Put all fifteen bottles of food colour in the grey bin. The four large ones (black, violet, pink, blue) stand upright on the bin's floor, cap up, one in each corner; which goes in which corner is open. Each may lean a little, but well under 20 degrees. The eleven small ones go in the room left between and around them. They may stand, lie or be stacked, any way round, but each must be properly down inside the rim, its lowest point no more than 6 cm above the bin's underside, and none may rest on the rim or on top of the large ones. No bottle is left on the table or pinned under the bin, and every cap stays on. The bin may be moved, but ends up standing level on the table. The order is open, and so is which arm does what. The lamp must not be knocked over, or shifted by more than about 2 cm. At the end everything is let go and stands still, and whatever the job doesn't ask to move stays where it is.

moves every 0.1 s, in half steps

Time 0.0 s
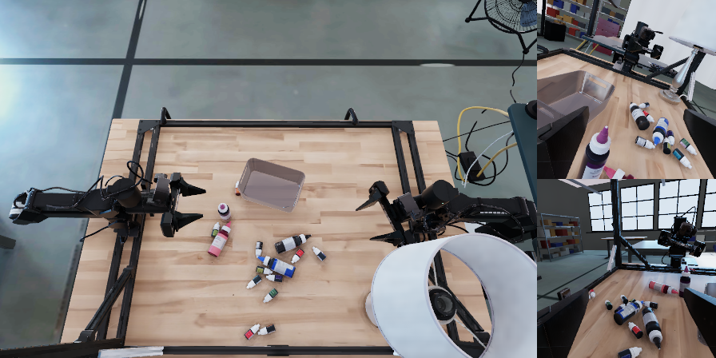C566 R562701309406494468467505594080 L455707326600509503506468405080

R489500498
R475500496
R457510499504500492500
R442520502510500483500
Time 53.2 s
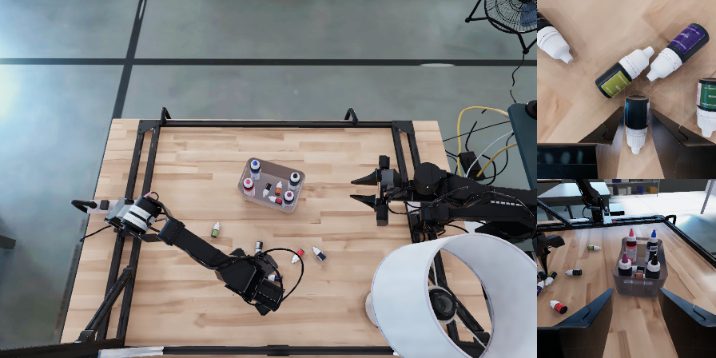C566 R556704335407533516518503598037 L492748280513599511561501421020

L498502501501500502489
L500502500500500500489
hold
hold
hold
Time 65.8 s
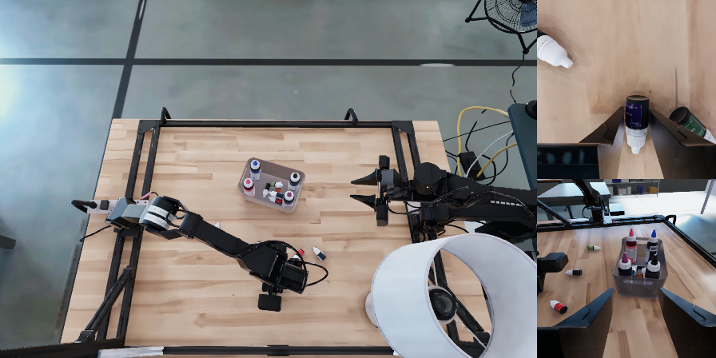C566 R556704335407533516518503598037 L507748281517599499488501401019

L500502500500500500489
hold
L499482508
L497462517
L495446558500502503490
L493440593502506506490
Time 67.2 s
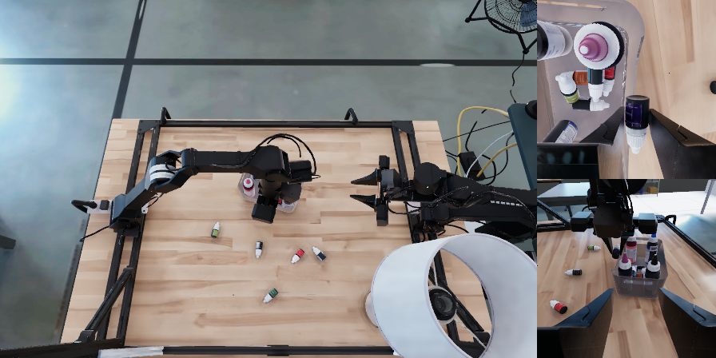C566 R556704335407533516518503598037 L501730340498600500473500404019

L483544603503508510490
L484554578503506508490
L492550540
L496540518
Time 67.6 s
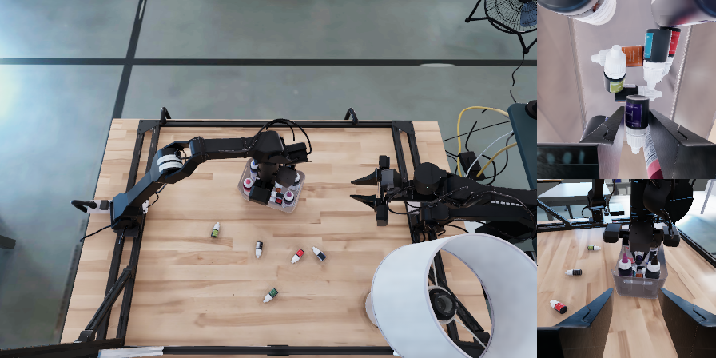C566 R556704335407533516518503598037 L498740354493600501470499405019

L501522504500500500514
L500508500500500500508
L500502500500500500505
hold
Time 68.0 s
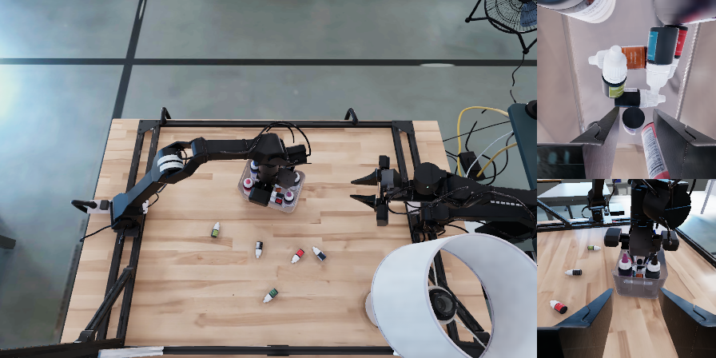C566 R556704335407533516518503598037 L498742354493600501470499405027

hold
hold
hold
L500474493500502500500
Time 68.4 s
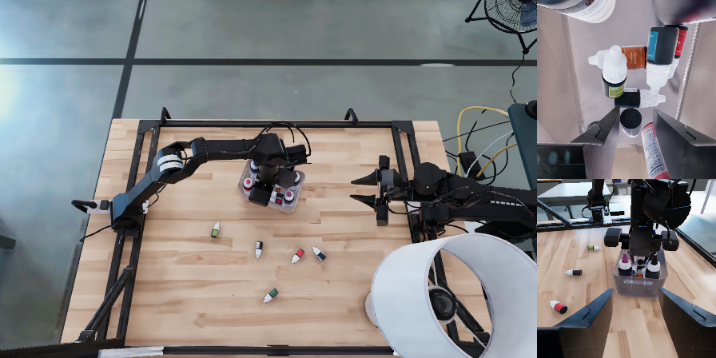C566 R556704335407533516518503598037 L498741354493600501470499405027

L497452485498506501500
L497444461494528499500
L495450437490548497500
L495466420487572495500
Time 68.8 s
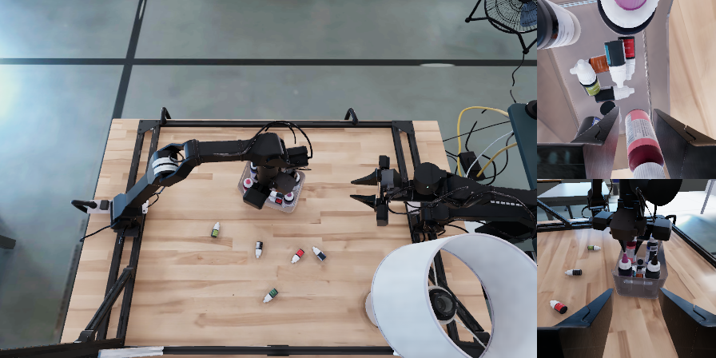C566 R556704335407533516518503598037 L497731345494600498448495414027

L490474411487586495500
L487488403487592492508
L490494399487592489508
L490502399486590488507
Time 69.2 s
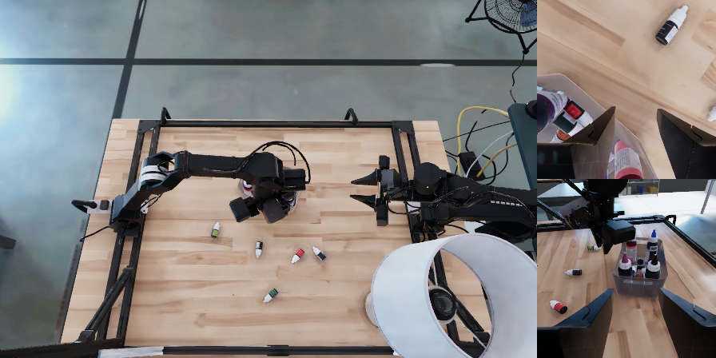C566 R556704335407533516518503598037 L495729326496599490408493462034

L489504402488590487500
L491512408491576487500
L493520414492562489500
L495534442495536493500
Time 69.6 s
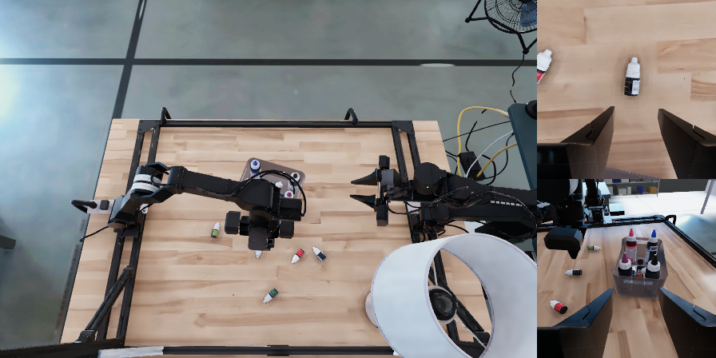C566 R556704335407533516518503598037 L493732308498599484401500511036

L497544465498516497500
L498528487
L499510496
hold
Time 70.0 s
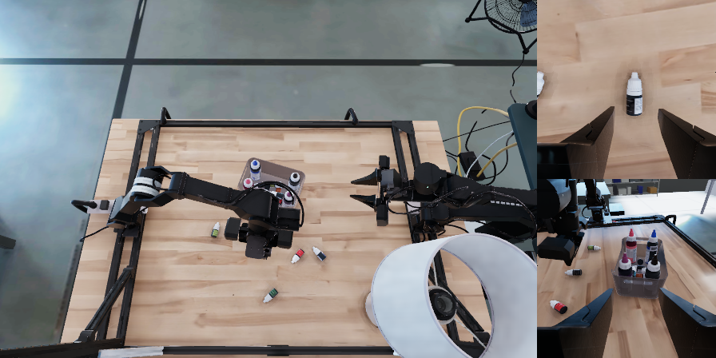C566 R556704335407533516518503598037 L493736305499599484401501515036

hold
hold
hold
L500516497
L500534497
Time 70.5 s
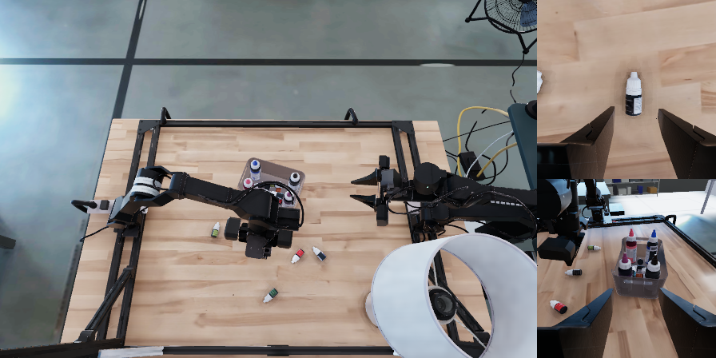C566 R556704335407533516518503598037 L493738306499599484401501515036

L499548496
L498554494498498501500
L499542496
L500530497
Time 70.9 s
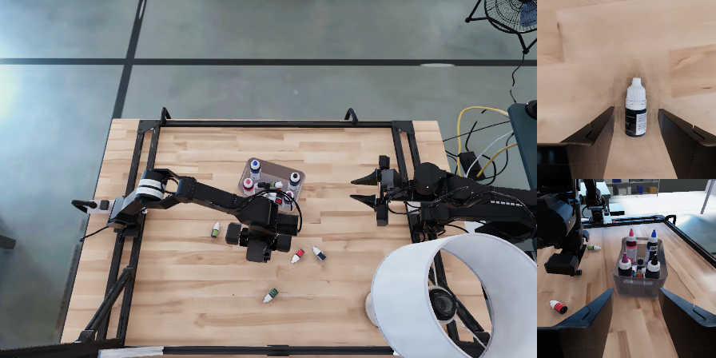C566 R556704335407533516518503598037 L493747305498599483401501514036

L502516499500500500472
L499508498500500500472
L500502500500500500483
L500502500500500500489
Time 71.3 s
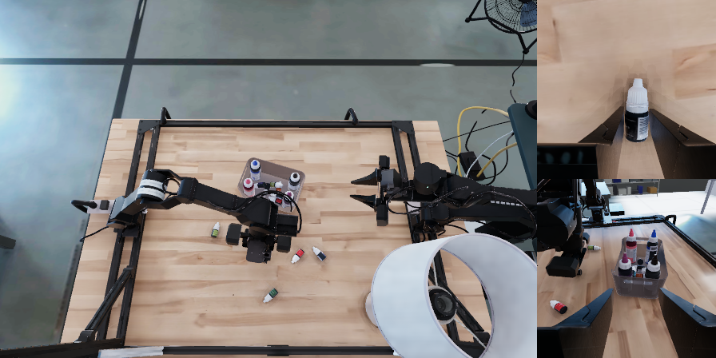C566 R556704335407533516518503598037 L493748305499599483401501514020

L499502498500500500489
L499502498500500500489
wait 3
L500480507500498500490
L500458514501496502490
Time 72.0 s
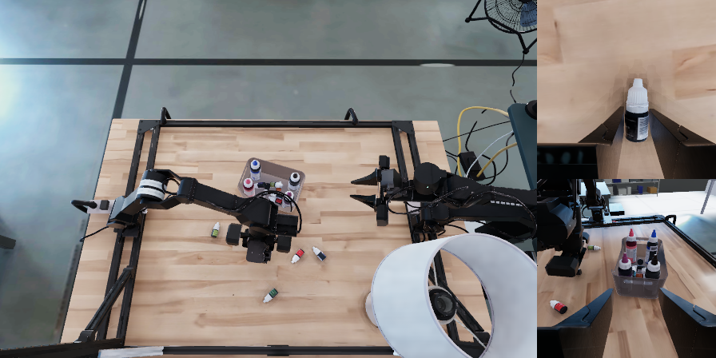C566 R556704335407533516518503598037 L493747305499599483401501514020

L507440541503472498490
L513432567505450497490
L519442585503424498490
L521448591500412497490
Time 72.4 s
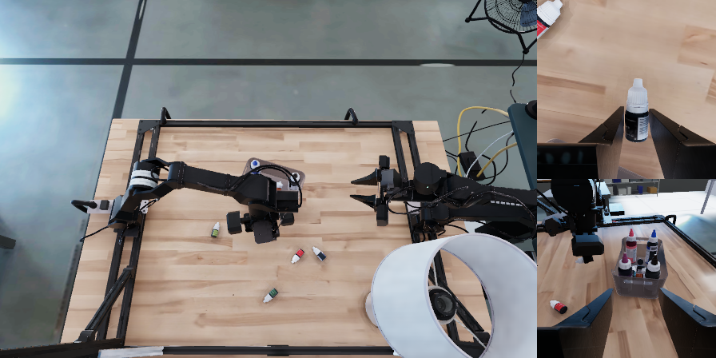C566 R556704335407533516518503598037 L495735318505599487403501475020

L520462596497404500490
L525468597494406499490
L526486587490410500490
L524498581488412501490
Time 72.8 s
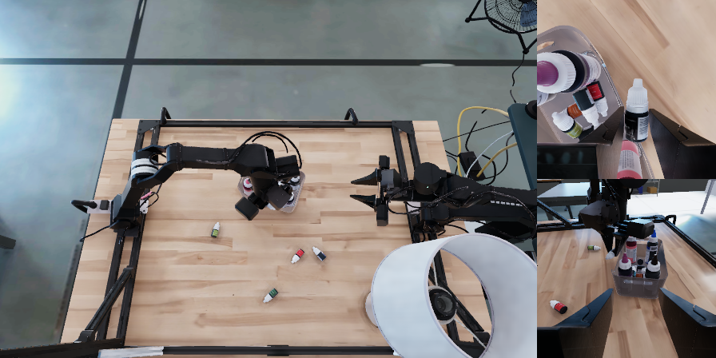C566 R556704335407533516518503598037 L500731337513599490439500421020

L522520565491436501490
L520536552493456500490
L513542528496480501490
L507536513497492500490
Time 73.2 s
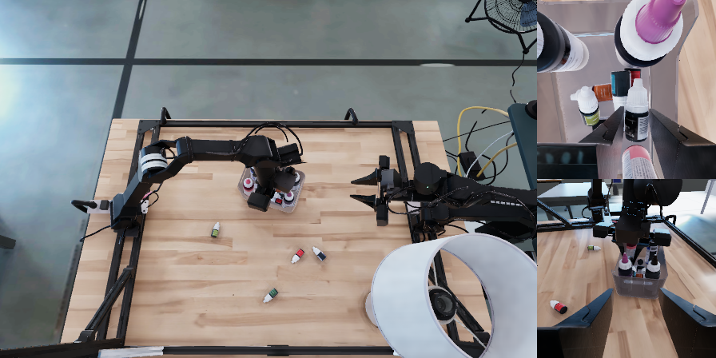C566 R556704335407533516518503598037 L503738345515598489463496407020

L502520503500498500514
L503508500500500500508
L501500502500500500505
hold
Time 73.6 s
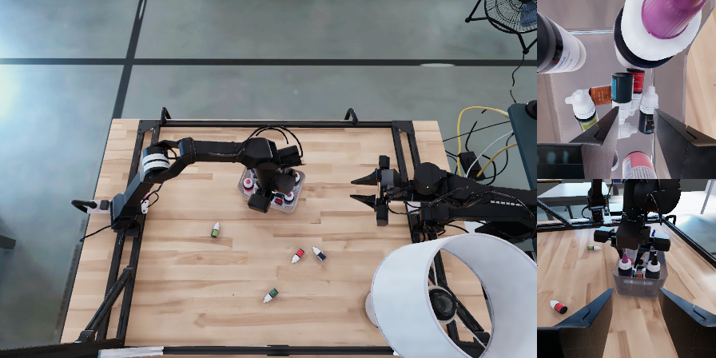C566 R556704335407533516518503598037 L503740345514598489463495407028

hold
hold
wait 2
L495482496
L491462494500504500500
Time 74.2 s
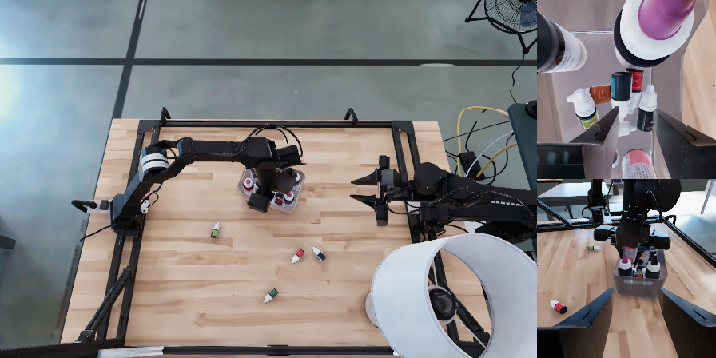C566 R556704335407533516518503598037 L503738345514598489463495407028

L472456485502520499500
L454462477504532499500
L433476464507558500500
L424484456508576501500
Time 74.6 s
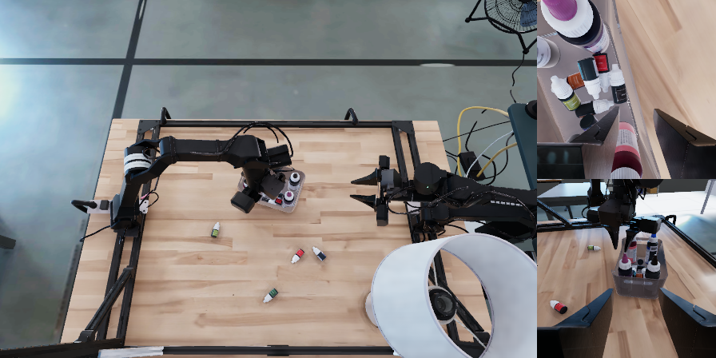C566 R556704335407533516518503598037 L493731340511599488437498422028

L411494448508592501506
L402496442507598500506
L398502440502600499507
L401504440502602499500
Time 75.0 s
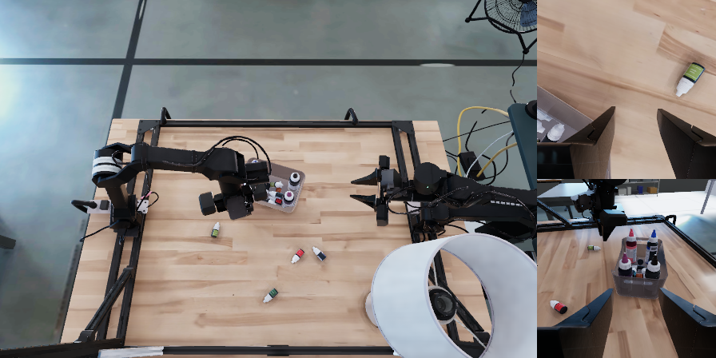C566 R556704335407533516518503598037 L473729328502599485402499480035

L408512443499588498500
L414520448498576497500
L442536463497544500500
L468546476499518498500
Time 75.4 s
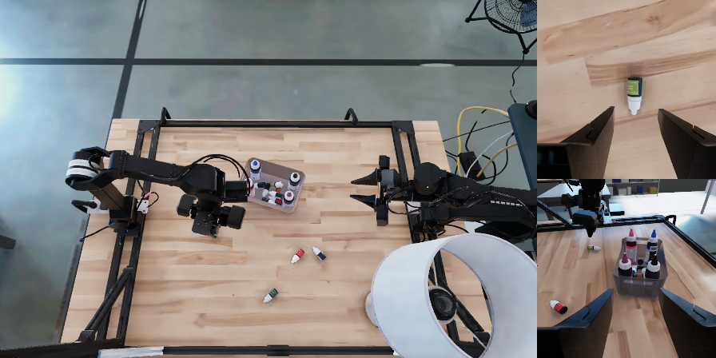C566 R556704335407533516518503598037 L458734319496599484403500524036

L486530488
L495510496
hold
hold
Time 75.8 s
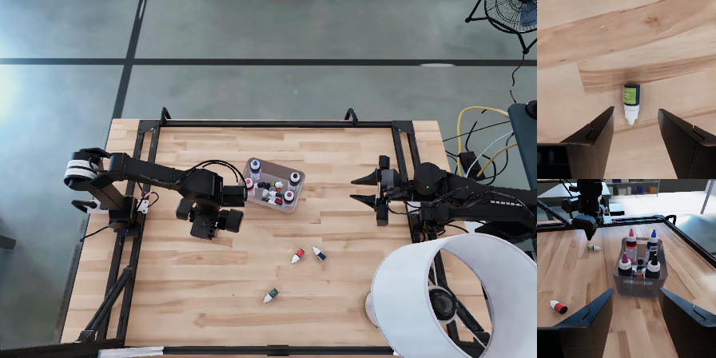C566 R556704335407533516518503598037 L457737318497599484403501524036

hold
hold
L502516499
L500534497
L500548497
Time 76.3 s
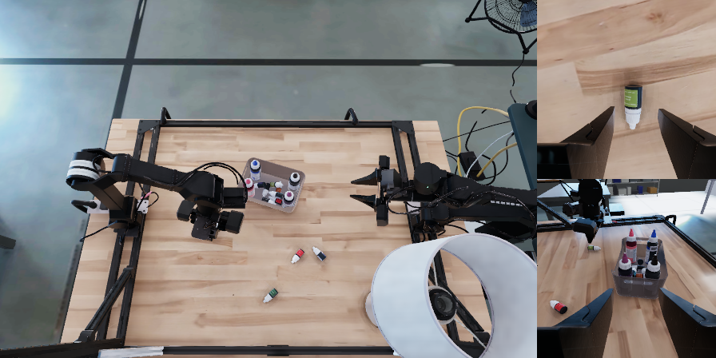C566 R556704335407533516518503598037 L458741318497599484403501524036

L499554496501498502500
L499544496
L500532497
L499516498498500501472
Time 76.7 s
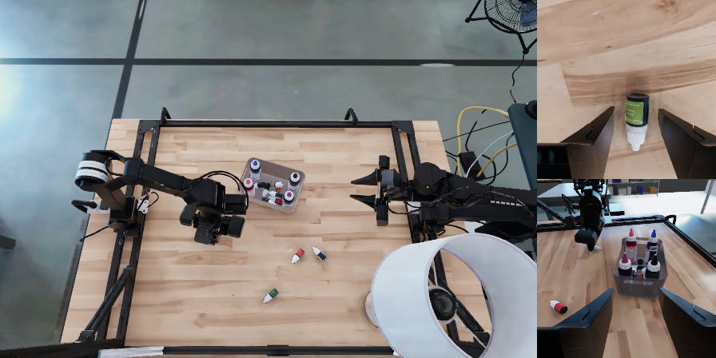C566 R556704335407533516518503598037 L458748317497599484403501524030

L499508498498498501472
L497504500500500500483
L497502500500500500490
L497502500500500500490
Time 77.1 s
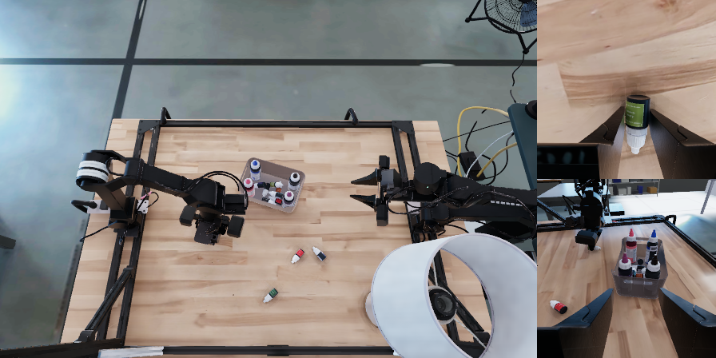C566 R556704335407533516518503598037 L457749317497599484403501523019

L500502500500500500490
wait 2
L507480503500498500490
L515458507500496500490
L553440519499470498490
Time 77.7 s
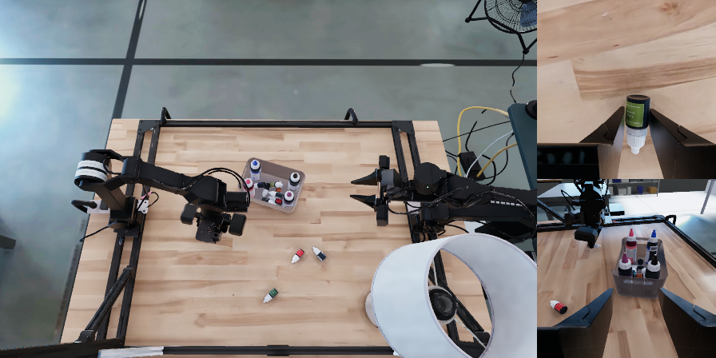C566 R556704335407533516518503598037 L460744318498599484402501520019

L586436532498446497490
L608442541497422495490
L611450546494410495490
L613456552488404497490
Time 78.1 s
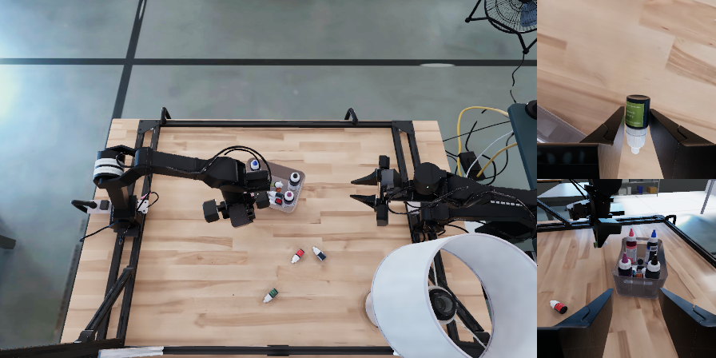C566 R556704335407533516518503598037 L481733327510598483406504465019

L611462559485404496490
L599478562482408496490
L588492565479410495490
L570518556482432496490
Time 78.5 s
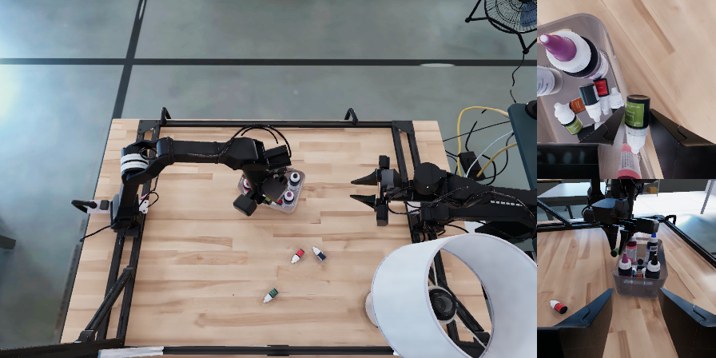C566 R556704335407533516518503598037 L500731339523596483445499416019

L558536550488454497490
L534542527493478497490
L515538511497492500490
L503522500500498500514
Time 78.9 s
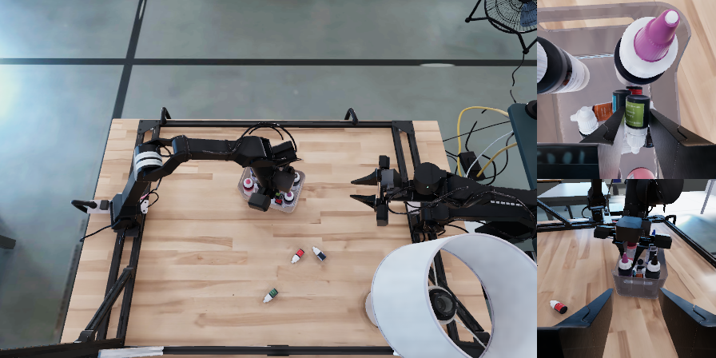C566 R556704335407533516518503598037 L506739344527595483459496409020

L501508502500500500508
L500502500499500498505
hold
hold
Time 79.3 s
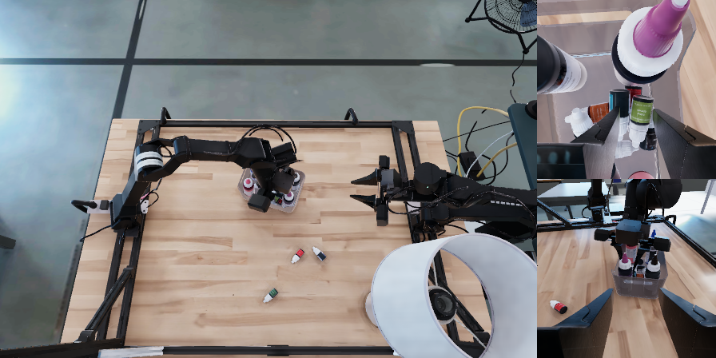C566 R556704335407533516518503598037 L506740344527595483459495409027

hold
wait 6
R490506480499502498500 L492474499502498499500
R482514461498502497500 L484446494500496497500
R473530441481510477500 L457428489502484479500
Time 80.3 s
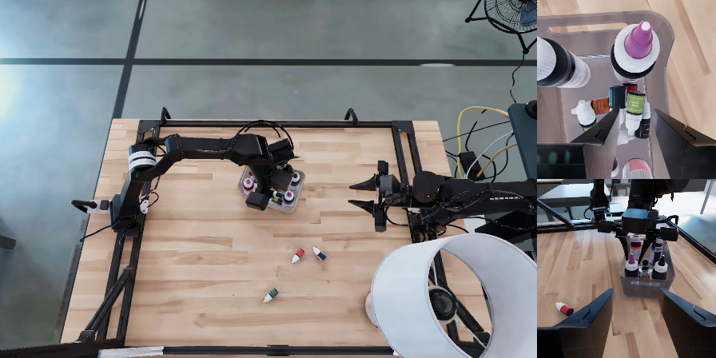C566 R554705329408535517519504598037 L504732344531594484461498408027

R464546430466516456500 L435426485503472463500
R461550422455526437500 L417428483500460446500
R465558427454534425500 L407428483499456437500
R468558424459544421500 L394430482494454426500
